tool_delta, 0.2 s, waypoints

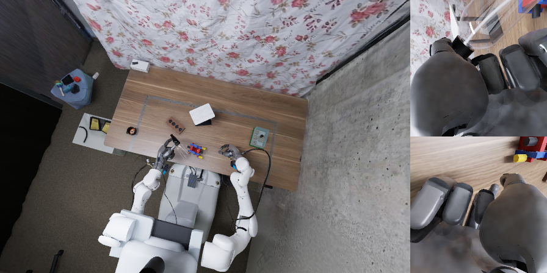R 101 1205 145, -78 63 -3, -50 -64 -58, 10, tips -23 -160 231, -22 -177 230, 0 -139 141, 17 -145 132, 34 -150 121. L -182 1106 186, 86 5 50, -35 79 51, 57, tips -48 136 236, -48 207 235, -8 139 139, 10 147 132, 30 150 125. Camera 1305, 0 98 20, 100 0 0

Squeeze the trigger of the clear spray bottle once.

R500500500499501499499i500500500m500500500 L524488496519526494499i500500500m500500500
